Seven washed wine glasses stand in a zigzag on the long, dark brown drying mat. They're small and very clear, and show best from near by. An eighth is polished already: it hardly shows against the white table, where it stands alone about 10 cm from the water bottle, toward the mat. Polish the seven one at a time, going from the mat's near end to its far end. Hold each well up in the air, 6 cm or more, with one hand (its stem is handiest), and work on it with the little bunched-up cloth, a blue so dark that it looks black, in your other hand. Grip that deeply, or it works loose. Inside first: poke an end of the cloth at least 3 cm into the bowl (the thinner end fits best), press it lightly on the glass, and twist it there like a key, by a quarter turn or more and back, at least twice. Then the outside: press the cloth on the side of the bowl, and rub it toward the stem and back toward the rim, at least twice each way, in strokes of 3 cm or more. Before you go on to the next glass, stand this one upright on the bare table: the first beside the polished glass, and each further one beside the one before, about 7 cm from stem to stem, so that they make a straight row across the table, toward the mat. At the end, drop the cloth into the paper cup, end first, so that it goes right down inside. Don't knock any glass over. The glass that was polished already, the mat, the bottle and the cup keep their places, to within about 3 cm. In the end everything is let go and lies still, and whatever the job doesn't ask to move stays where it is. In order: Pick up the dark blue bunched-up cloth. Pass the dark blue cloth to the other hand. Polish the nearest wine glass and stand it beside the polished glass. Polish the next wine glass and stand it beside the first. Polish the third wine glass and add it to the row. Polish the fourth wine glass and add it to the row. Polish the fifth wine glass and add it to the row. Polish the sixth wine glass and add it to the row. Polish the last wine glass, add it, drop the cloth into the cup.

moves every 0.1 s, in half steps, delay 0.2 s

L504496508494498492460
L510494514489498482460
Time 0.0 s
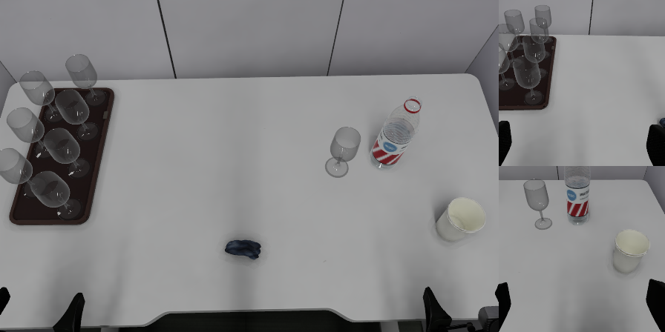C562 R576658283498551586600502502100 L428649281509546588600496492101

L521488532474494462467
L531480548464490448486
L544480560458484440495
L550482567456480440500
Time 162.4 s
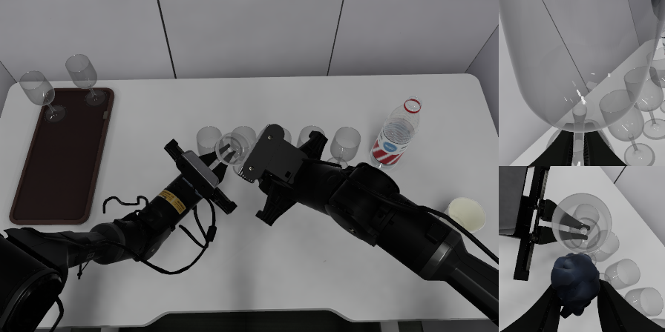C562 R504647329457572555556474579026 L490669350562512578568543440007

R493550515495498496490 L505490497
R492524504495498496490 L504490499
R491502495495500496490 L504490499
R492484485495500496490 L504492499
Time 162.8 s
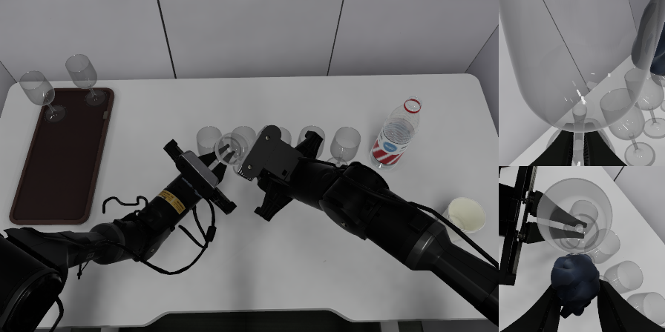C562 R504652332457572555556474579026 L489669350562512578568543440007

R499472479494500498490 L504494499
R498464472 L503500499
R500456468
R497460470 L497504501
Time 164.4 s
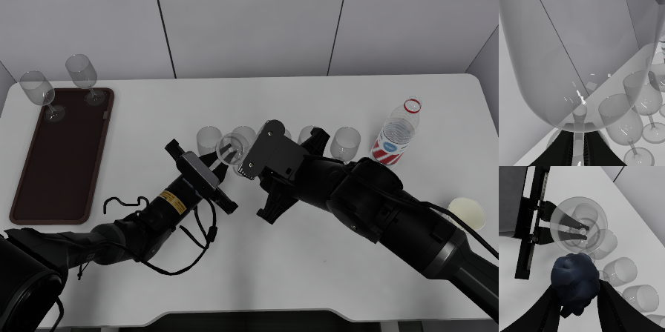C562 R504642327458573553556474579026 L490668350562511578568543440007

hold
R506498489 L492490498
R514494482 L485482495
R536480467 L446486504487490496494
R560476456 L408496512471482491494
R565488462494502492490 L371512523456472481494
R560508471492502487490 L350522527450464473494
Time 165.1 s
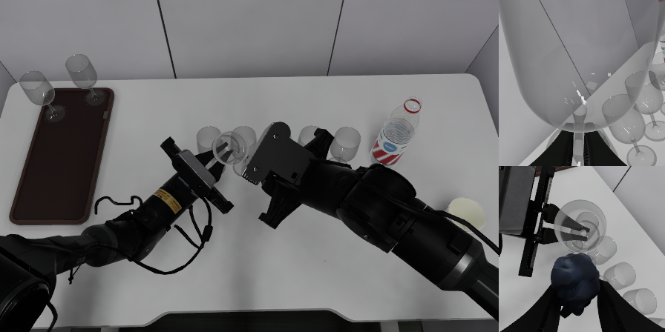C562 R506635322453569555556475579026 L485666350561515578567542439007

R543526484490504486490 L348532522447460468494
R533534494490504486490 L352540517446460466494
R527536500492504487490 L386562520455466469494
R525538502492504487490 L418582526466470470494
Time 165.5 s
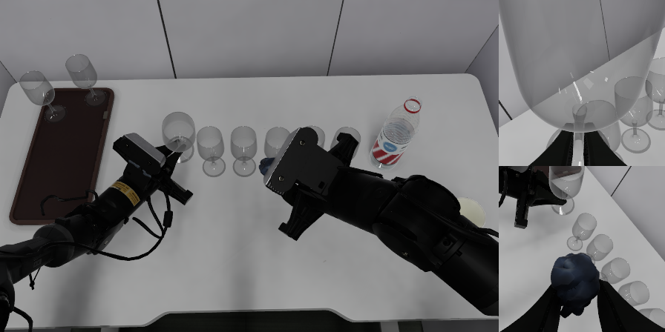C562 R510631318452569555555475579026 L460672354547532582582517446007

R525536502491504489490 L466596535480480479494
R525534502491504489490 L497598541491488482494
R519528500493504489490 L515590551500490485494
R511518499496502494490 L525582554506492489494
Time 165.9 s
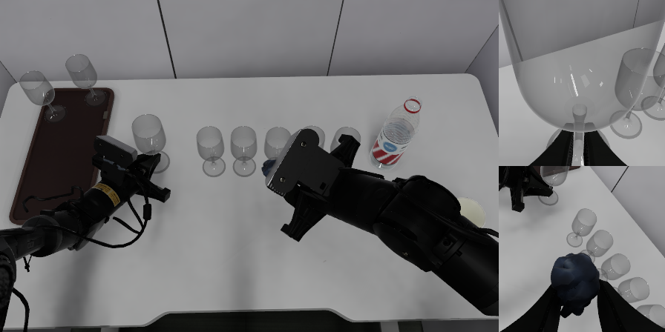C562 R512633318455571554556475579026 L452690357542544580588501453007

R506510502 L524570550507492490494
R503504503 L522560543507492490494
L514542534507492490494
L510528528507492492494
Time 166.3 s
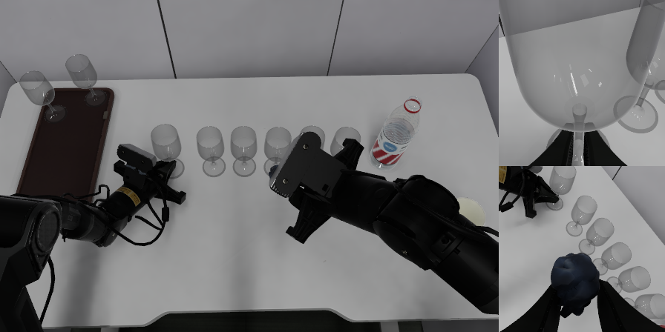C562 R514635318457573553556475579026 L457705362542544579588500453007

L505514523507492492494
L504508520507490492494
L500506515504490493494
L496508511502492492494
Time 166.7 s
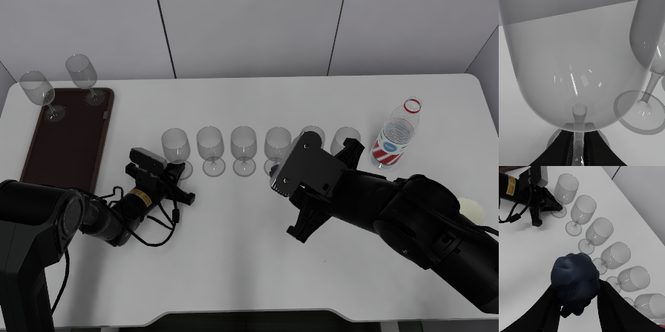C562 R514635318457573553556475579026 L460710365543541580588501453007

L493508508500492494494
L492506506500492494494
L490508505497492495494
L490508505497492495494
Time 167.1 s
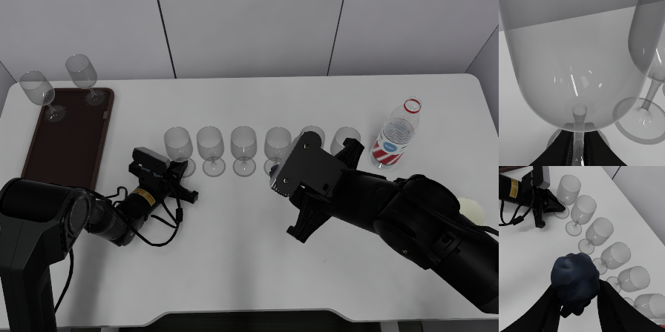C562 R514635318457573553556475579026 L461710366543540581588501453007

L489506503497492495494
L489508503497492495494
L491506503497494495494
L491506501499496497494
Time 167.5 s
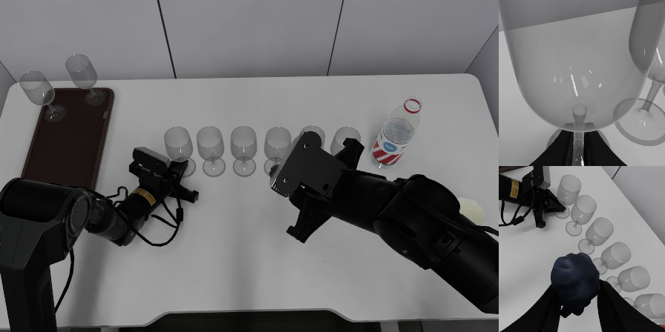C562 R514635318457573553556475579026 L461710366542539582589500454007

L494506500
L494506500
L496506499
L498504499
